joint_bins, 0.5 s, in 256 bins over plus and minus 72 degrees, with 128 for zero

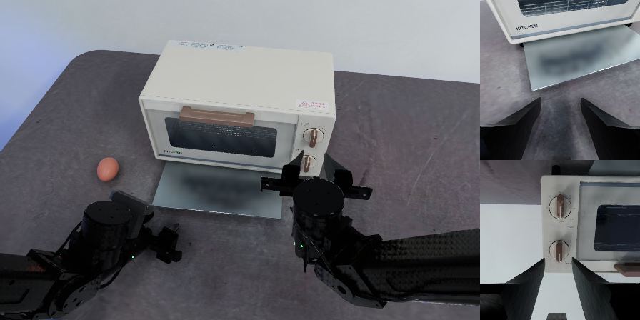R joints 50 97 37 51 51 -175, 362 -79 156, 99 -2 -14, 1 100 -2, 37. L joints -26 73 7 32 -4 -3, 271 191 25, 77 -26 -59, -33 -94 -1, 57. Camera -39 1 611, 64 8 -77, 12 -99 0

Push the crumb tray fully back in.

128 128 128 128 128 128 104 136 155 135 157 135 133 163
